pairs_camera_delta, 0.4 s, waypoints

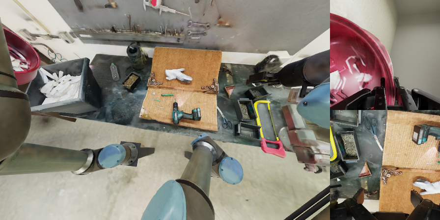R 407 -120 406, 8 -9 99, -99 -8 7, 88. L -793 -290 307, -85 38 38, -46 -18 -87, 18. Camera 758, -5 -38 -93

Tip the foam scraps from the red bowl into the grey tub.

L: position x=-16 y=-19 z=+45 rotation rx=-4.6 ry=-18.6 rz=+9.5 grip=-18
